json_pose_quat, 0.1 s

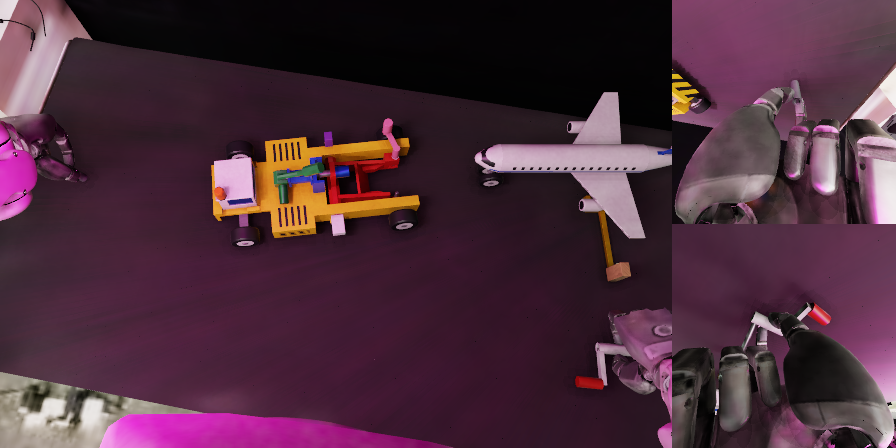R 333 -405 28, -5 -22 -98, -100 9 3, 12, tips -43 -86 195, -42 -106 195, -26 -78 97, -6 -81 91, 13 -87 80. L 481 471 50, -9 -7 -99, 72 69 -12, 9, tips -45 89 188, -46 106 189, -28 80 95, -8 83 91, 11 89 80. Camera 220 2 802, 30 5 -95, 16 -99 0
{"right": {"position": [0.333, -0.405, 0.028], "rotation": [0.091, 0.670, -0.734, 0.064], "gripper": 0.012, "thumb": [-0.043, -0.086, 0.195], "index": [-0.042, -0.106, 0.195], "middle": [-0.026, -0.078, 0.097], "ring": [-0.006, -0.081, 0.091], "little": [0.013, -0.087, 0.080]}, "left": {"position": [0.481, 0.471, 0.050], "rotation": [0.030, -0.394, -0.917, 0.050], "gripper": 0.009, "thumb": [-0.045, 0.089, 0.188], "index": [-0.046, 0.106, 0.189], "middle": [-0.028, 0.080, 0.095], "ring": [-0.008, 0.083, 0.091], "little": [0.011, 0.089, 0.080]}}

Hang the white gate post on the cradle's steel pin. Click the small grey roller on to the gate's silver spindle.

{"right": {"position": [0.345, -0.359, 0.038], "rotation": [0.122, 0.759, -0.635, 0.081], "gripper": 0.000}, "left": {"position": [0.448, 0.423, 0.062], "rotation": [-0.003, -0.350, -0.927, 0.133], "gripper": 0.000, "ring": [-0.009, 0.083, 0.091]}}
